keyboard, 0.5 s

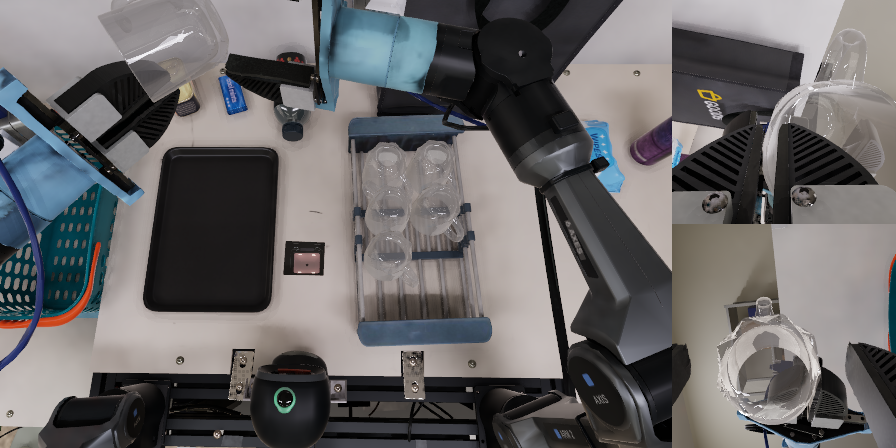R -103 292 270, -97 1 23, -1 100 -10, 92. L -170 320 229, 65 5 76, -9 -99 14, 7. Camera 832, -1 96 28, 100 1 0

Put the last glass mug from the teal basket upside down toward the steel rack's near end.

R> a13 s6 x41 L> a1 f1 w1 x7
